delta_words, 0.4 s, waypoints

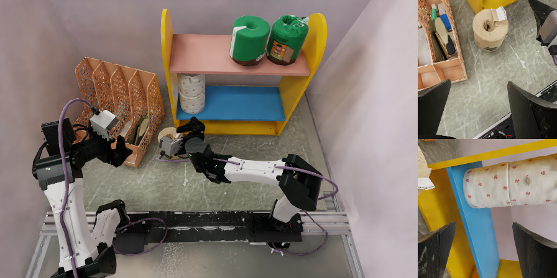R -47 716 483, -43 18 89, 18 -94 27, 75. L -267 648 363, 48 52 71, 84 -2 -55, 75. Camera 946, 3 86 52, 100 -3 0

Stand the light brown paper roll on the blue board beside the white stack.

R left 25 down 13 near 24 tipnear 17 cw 3 tipleft 17 close 1 L tipaway 0 open 1
